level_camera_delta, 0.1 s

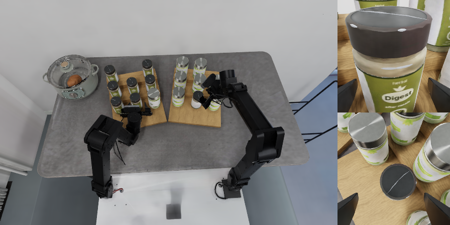R 176 815 520, -47 79 39, 63 0 78, 77. L -175 928 532, -3 28 96, 100 0 3, 82. Camera 976, 0 89 46, 100 0 0

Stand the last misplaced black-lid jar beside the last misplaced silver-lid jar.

R494505511500500500499 L500493491500500500499
